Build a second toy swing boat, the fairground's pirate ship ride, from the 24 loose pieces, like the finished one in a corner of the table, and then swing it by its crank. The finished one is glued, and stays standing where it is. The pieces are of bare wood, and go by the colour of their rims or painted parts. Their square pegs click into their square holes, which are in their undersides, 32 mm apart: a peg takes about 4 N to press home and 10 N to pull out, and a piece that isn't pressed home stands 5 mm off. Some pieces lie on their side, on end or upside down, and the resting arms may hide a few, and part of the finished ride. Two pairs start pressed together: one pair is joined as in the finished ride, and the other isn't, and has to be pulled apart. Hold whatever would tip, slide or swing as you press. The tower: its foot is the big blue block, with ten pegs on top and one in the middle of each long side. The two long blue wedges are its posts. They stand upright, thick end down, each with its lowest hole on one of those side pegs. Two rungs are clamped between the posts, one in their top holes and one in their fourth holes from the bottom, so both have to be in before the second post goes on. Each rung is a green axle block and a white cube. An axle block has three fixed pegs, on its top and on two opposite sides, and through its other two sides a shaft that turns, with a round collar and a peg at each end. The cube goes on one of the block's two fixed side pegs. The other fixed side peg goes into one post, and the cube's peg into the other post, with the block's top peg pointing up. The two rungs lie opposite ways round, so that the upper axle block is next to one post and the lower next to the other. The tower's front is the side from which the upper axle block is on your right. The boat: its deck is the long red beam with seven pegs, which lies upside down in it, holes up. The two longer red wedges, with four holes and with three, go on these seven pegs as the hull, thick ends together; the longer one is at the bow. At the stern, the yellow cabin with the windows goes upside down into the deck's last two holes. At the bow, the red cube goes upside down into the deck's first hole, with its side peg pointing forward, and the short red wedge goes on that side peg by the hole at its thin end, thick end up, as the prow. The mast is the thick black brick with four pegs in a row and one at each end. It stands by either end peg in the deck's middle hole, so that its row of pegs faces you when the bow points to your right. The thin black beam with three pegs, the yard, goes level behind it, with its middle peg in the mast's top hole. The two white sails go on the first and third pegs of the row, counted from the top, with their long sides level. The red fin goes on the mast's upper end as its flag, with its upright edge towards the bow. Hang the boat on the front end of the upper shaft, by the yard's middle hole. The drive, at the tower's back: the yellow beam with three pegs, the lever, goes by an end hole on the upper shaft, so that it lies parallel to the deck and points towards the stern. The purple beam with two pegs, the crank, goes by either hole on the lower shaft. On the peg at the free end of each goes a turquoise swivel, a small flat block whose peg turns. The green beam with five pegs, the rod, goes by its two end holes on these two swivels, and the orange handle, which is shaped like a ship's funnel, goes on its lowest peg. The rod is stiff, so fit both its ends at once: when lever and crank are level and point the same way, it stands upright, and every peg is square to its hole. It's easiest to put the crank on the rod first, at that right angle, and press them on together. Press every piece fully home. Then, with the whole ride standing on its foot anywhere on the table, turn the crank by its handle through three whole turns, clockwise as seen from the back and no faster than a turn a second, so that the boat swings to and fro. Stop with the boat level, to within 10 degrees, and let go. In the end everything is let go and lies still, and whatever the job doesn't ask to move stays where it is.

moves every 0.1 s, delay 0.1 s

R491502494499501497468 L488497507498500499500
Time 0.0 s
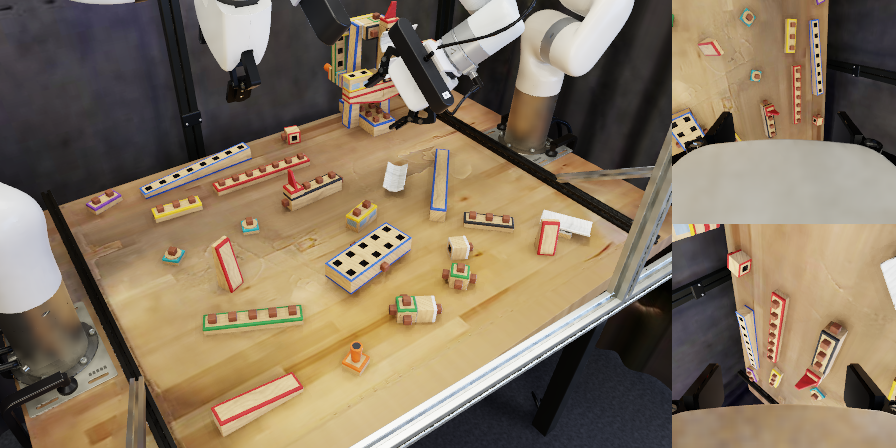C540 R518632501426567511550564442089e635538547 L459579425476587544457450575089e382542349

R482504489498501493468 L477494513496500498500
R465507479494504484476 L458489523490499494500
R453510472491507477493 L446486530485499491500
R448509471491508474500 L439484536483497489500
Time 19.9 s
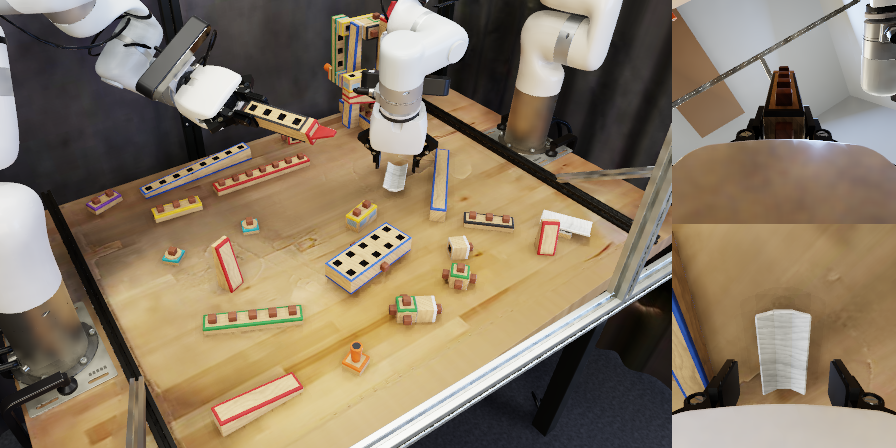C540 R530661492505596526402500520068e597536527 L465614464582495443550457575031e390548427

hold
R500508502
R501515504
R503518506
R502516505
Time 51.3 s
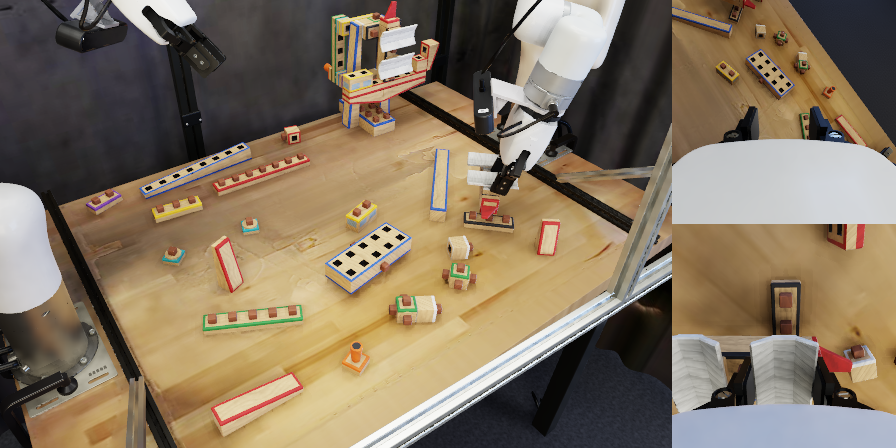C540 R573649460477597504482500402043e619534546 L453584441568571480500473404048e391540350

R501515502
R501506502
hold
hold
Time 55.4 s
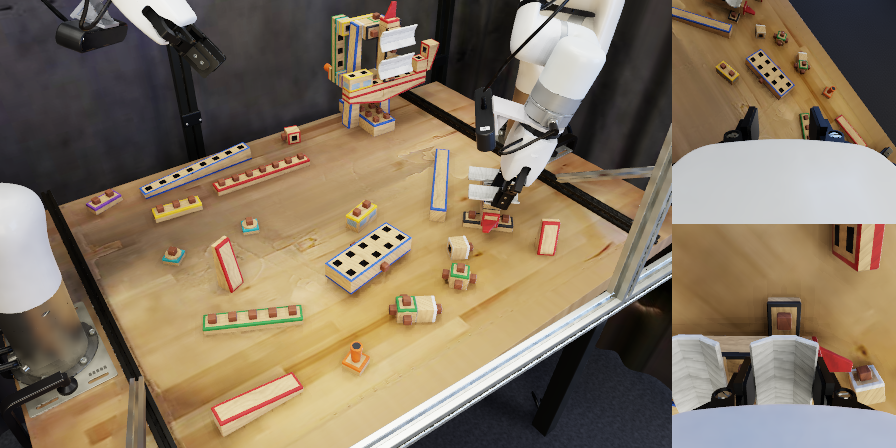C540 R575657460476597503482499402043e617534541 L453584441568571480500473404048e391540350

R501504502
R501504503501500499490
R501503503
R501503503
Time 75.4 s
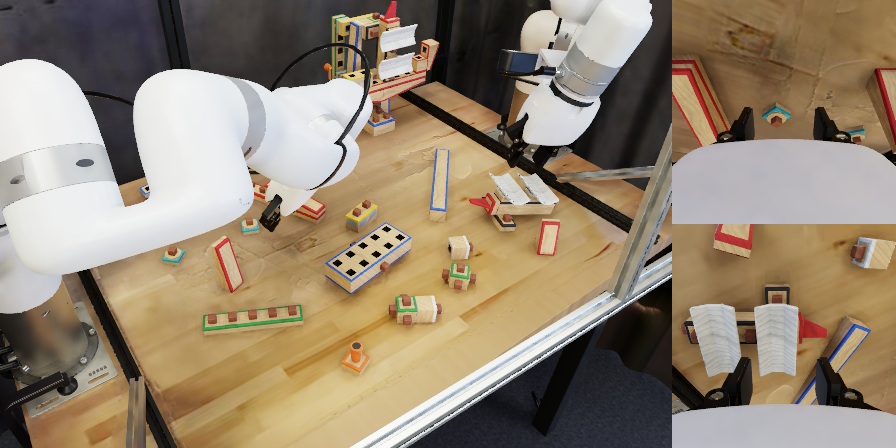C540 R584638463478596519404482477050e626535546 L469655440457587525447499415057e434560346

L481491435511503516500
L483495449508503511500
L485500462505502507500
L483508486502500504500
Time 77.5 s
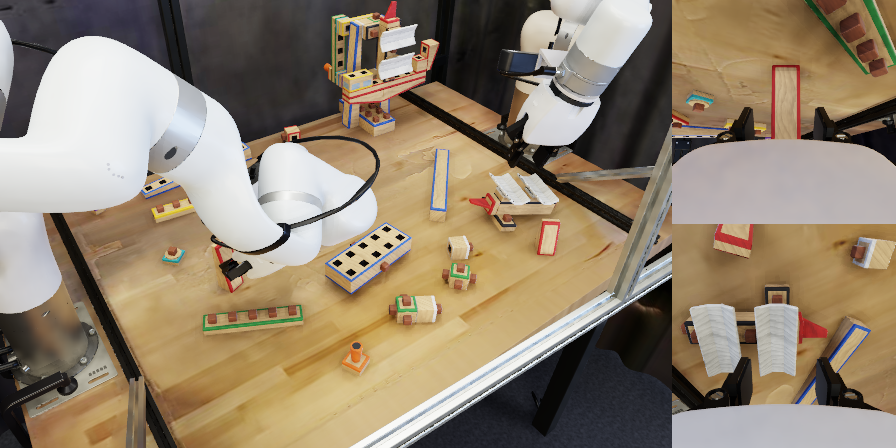C540 R584638463478596519404482477050e626535546 L457656416440570539445500416057e419546353

L500501497e497487534
L501501497e497489535
L502501497e497491535
L502501496e497493536
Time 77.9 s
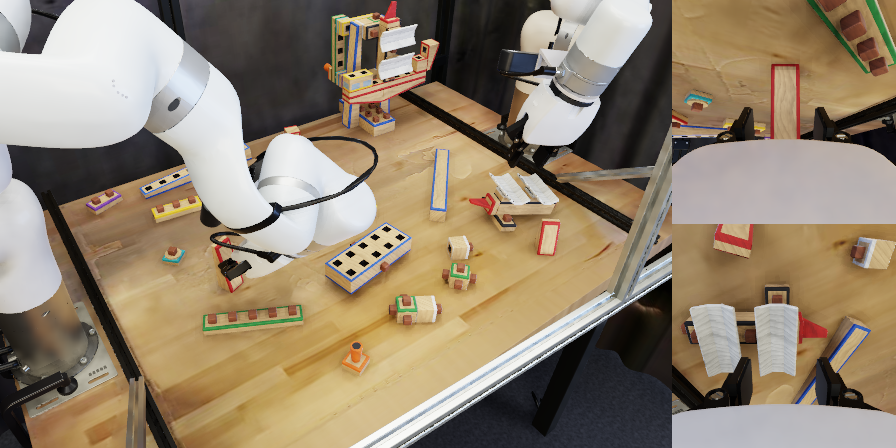C540 R584638463478596519404482477050e626535546 L456656416440570539446500416057e418540368

L502501496
L502501495
hold
hold
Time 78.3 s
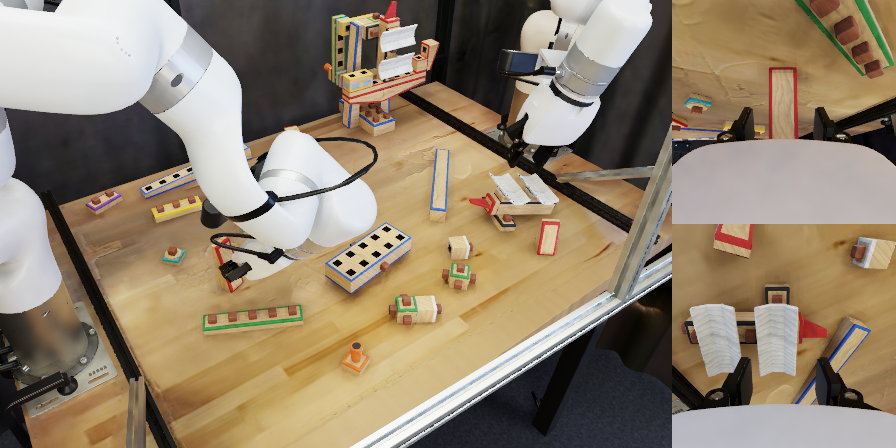C540 R584638463478596519404482477050e626535546 L457657415440571538445499416057e418539376

hold
L496506504
L490512507
L486513508501500500500
L487513507
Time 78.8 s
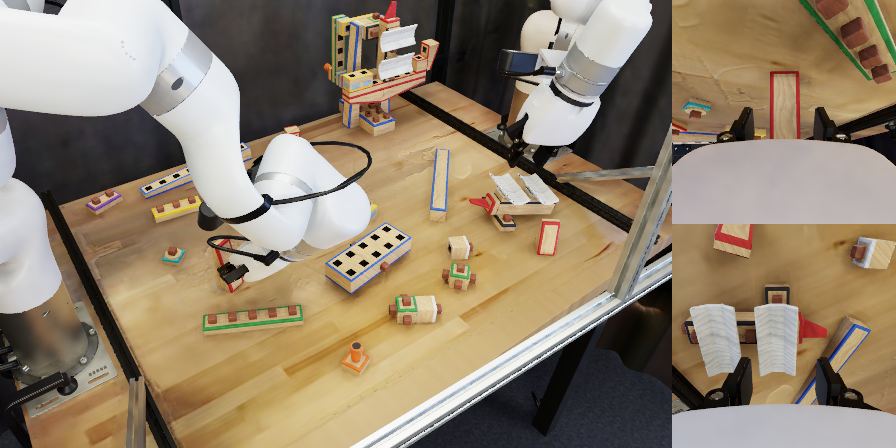C540 R584638463478596519404482477050e626535546 L455659417441571538445500417057e418539376

L490509505
L493506504
L497503502500500500460
L498501501500500500460
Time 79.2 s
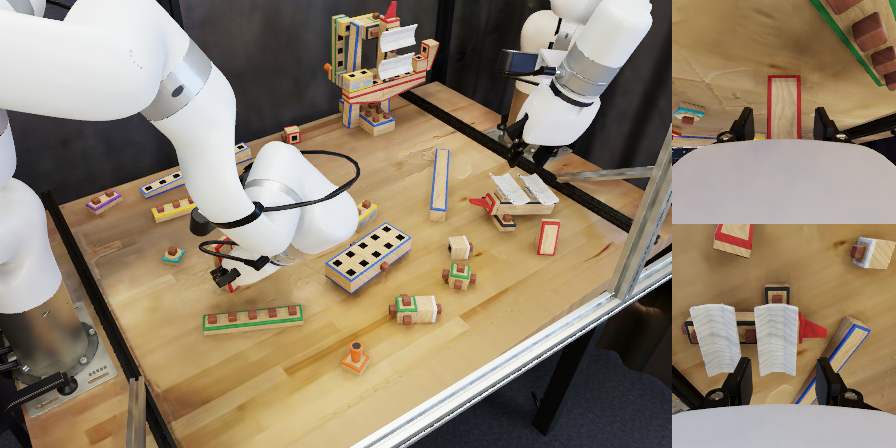C540 R584638463478596519404482477050e626535546 L452663419441571539445500417052e418539376

L499500501500500500460
L500500501500500500469
L500500500500500500469
L500500500500500500469
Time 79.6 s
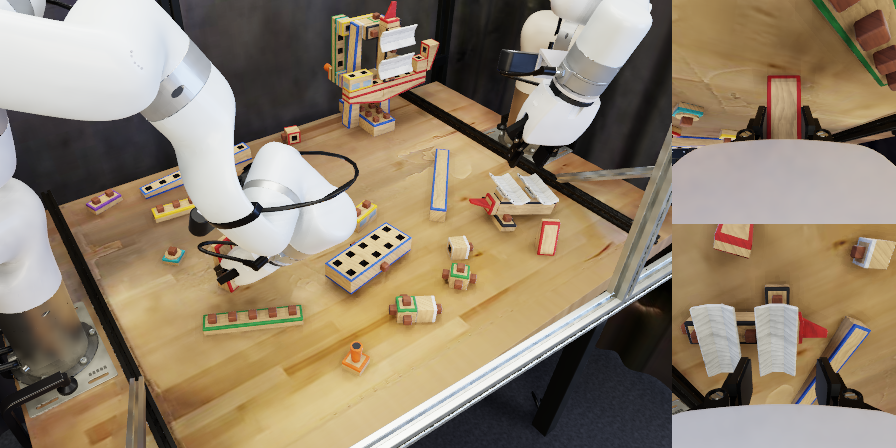C540 R584638463478596519404482477050e626535546 L451663419441571539445500417031e418539377

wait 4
L500490500
L500480500
L508476508498500496490
L514476517496500493490
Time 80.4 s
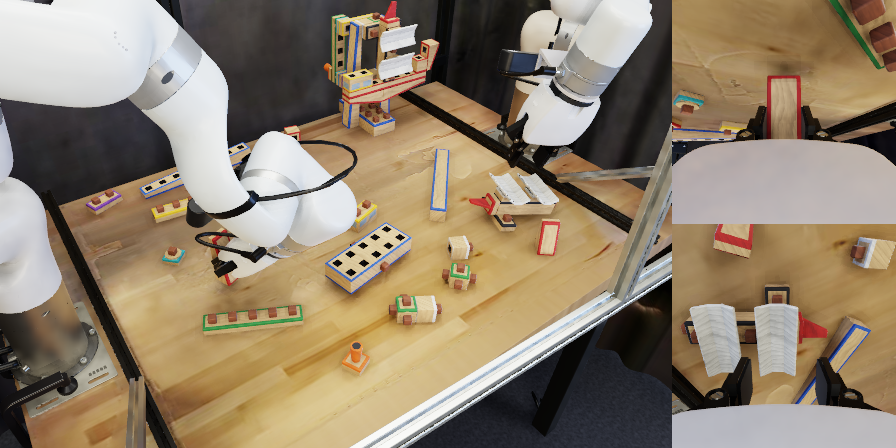C540 R584638463478596519404482477050e626535546 L451658420442571539444500417031e414537379

L524481535491499485490
L533487549486499477490
L533487557482497471490
L532488557480497468490
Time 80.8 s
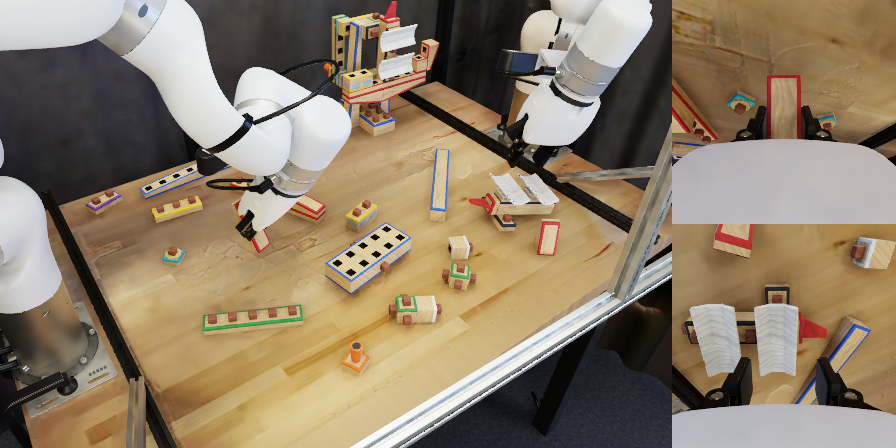C540 R584638463478596519404482477050e626535546 L463652435463589526443500418031e404535387

L521491558478496465490
L509495552479496468490
L499497538488496481490
L491502532490497485490
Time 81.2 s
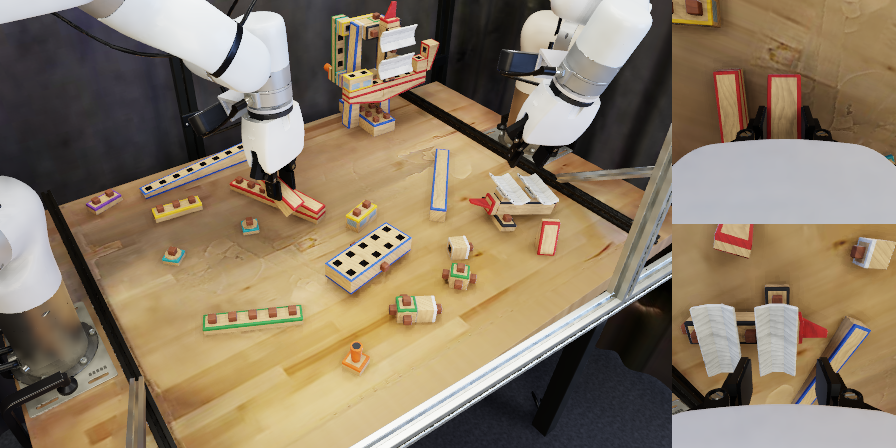C540 R584638463478596519404482477050e626535546 L472648455508600495445500417031e400534392

L492502526490499484490
L481504539488496482490
L489503529490499483490
L475507543490497482490
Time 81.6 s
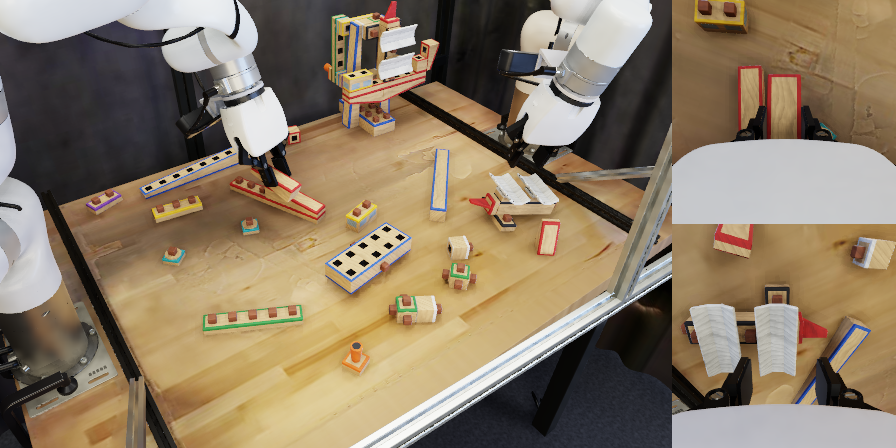C540 R584638463478596519404482477050e626535546 L469649465534591478445500416031e411538396

L469509546485500476490
L461516552488497483490
L471518542492498489490
L489520521496500495490
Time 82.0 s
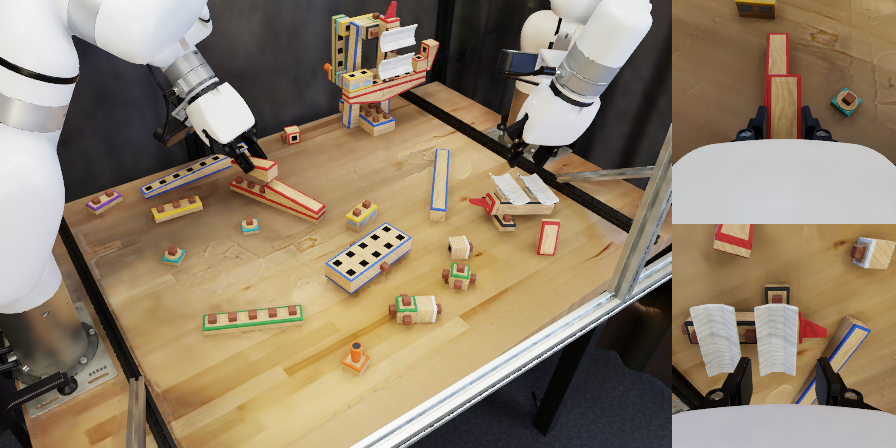C540 R584638463478596519404482477050e626535546 L457653482559572464447500415031e423549414

L495525509
L503514499
L500505499
hold
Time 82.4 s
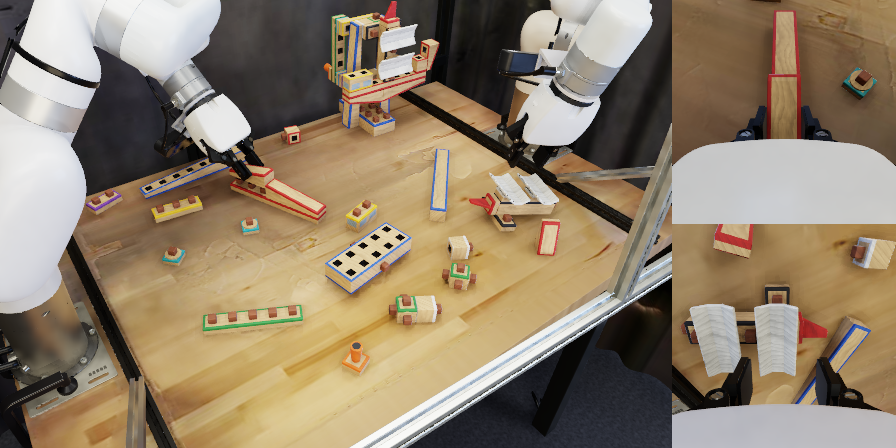C540 R584638463478596519404482477050e626535546 L455660486560570462447500415031e425556422

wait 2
L500501499
L500502498
L500505498
L501508499
L500507499
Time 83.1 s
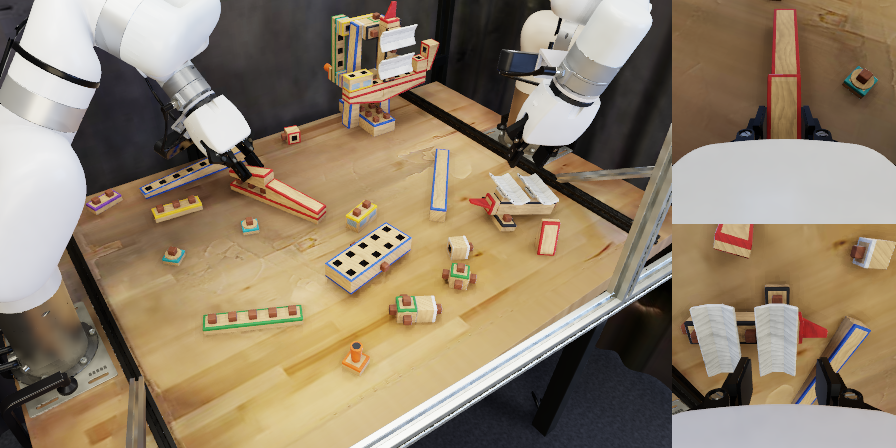C540 R584638463478596519404482477050e626535546 L455661486560570462447500415031e426556422

L500504499
hold
L500502499
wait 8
L500502500
L500503500
L500502499
L499502499
L499502499
L500502499
L500502500
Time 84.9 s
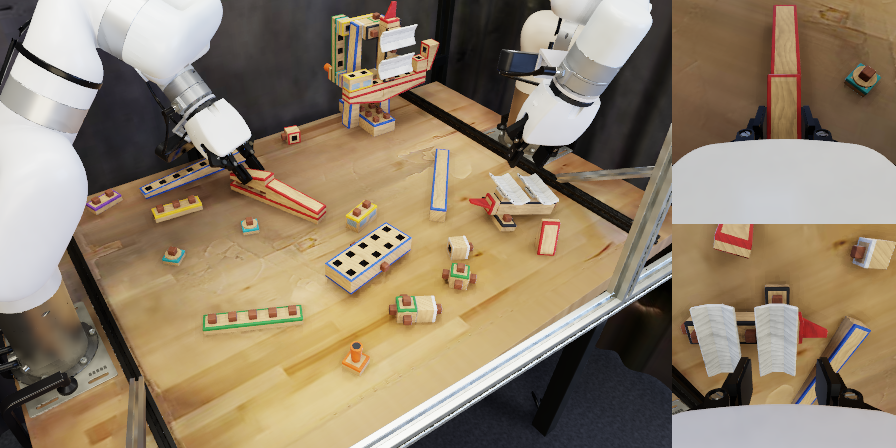C540 R584638463478596519404482477050e626535546 L455663485561570462447500415031e426557423

L499502500
L499502499
L500502499
L499502499
L498502498
L498502498
L498502499
L499502500
L499502501
L499502500
L499502500
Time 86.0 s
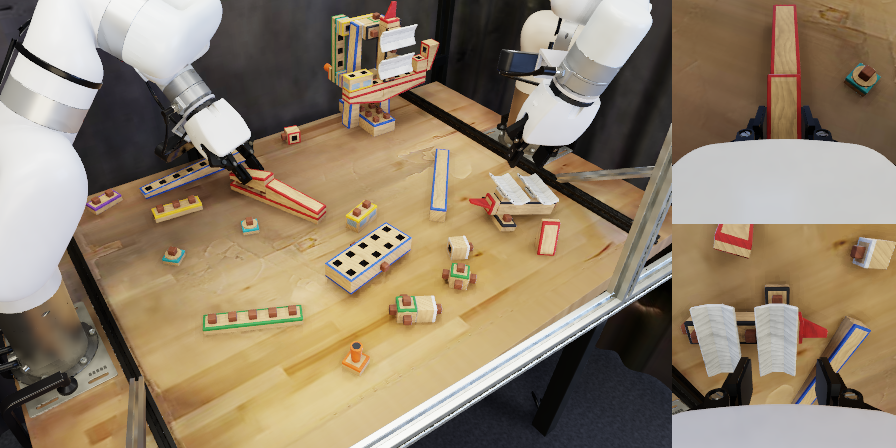C540 R584638463478596519404482477050e626535546 L455663486561570462447500415031e426557423

hold
L499502500
L499502500
L499502500
L499502500
L499502500
L499499500
L499497500
L500498499
L502499499
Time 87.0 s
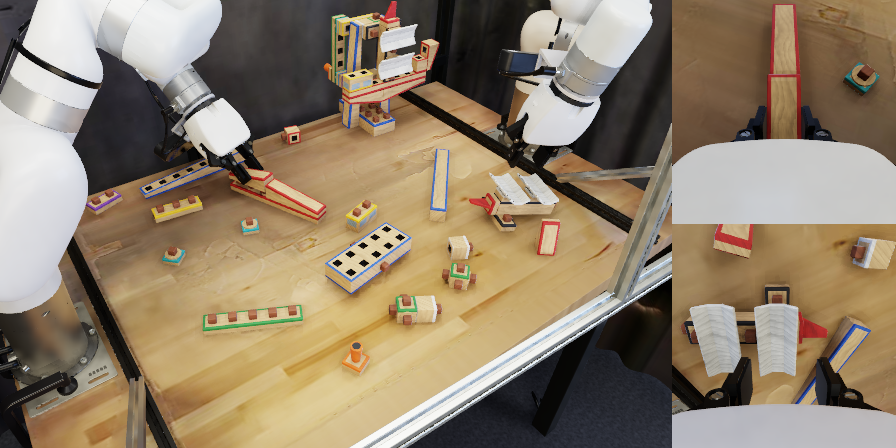C540 R584638463478596519404482477050e626535546 L455663486560570462447500415031e426557423

L501500499
L501500499
L500501499
L500502499
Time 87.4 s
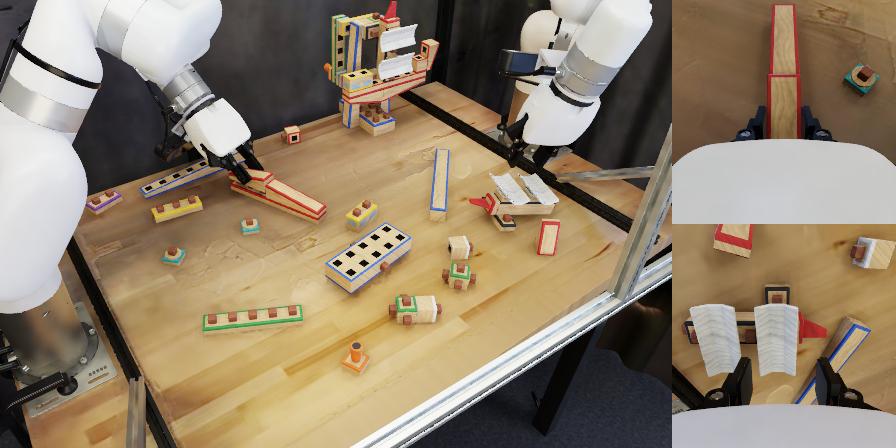C540 R584638463478596519404482477050e626535546 L455663485560570462447500415031e426556423

hold
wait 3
L500501500
L500502500
hold
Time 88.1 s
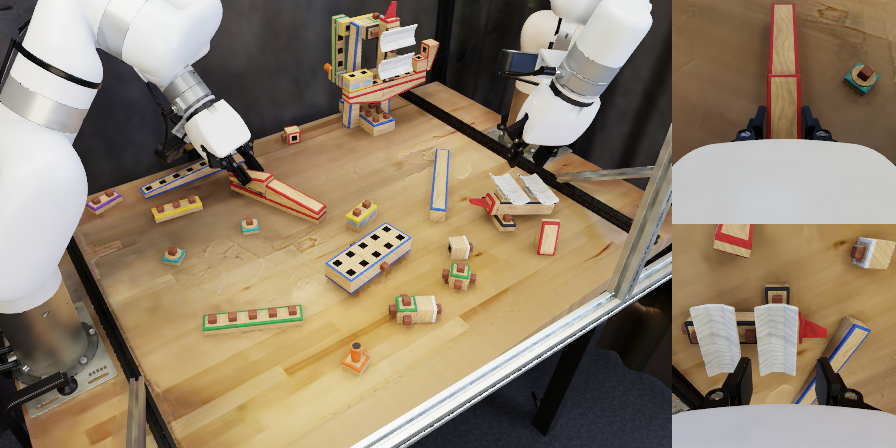C540 R584638463478596519404482477050e626535546 L455663485560570462447500415031e426556423

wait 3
L500501500
L500503500
L500504499
L499505499
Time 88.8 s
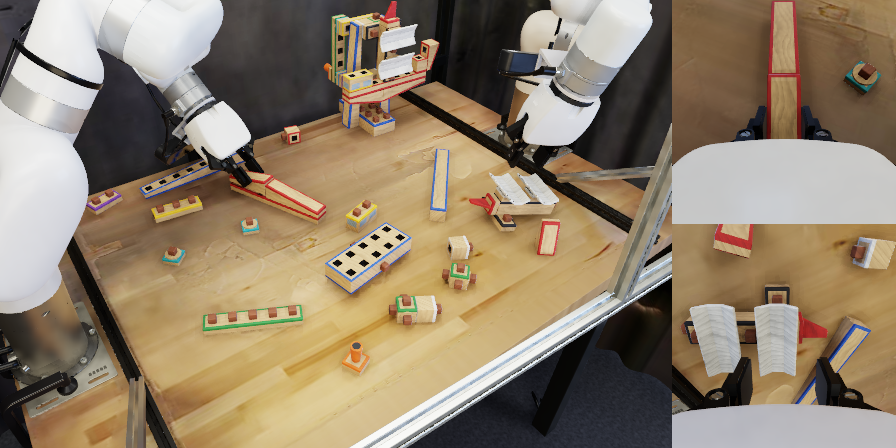C540 R584638463478596519404482477050e626535546 L455664485560570462447500415031e426557423

L499505499
L499506498
L499506498
L499505498
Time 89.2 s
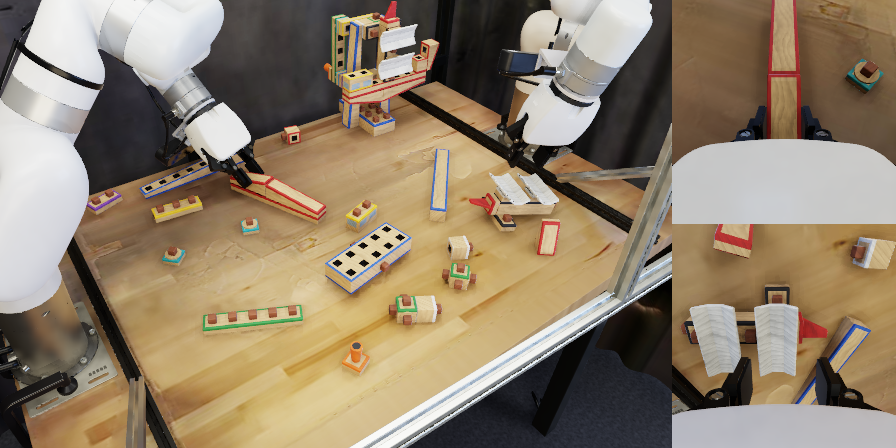C540 R584638463478596519404482477050e626535546 L455665485561570463447501415031e426557424

L499504498
L499503498
L499503498
L499503498
L499503498
L499503498
L499503498
L499503498
L499503498498500501490
L499503498497500502490
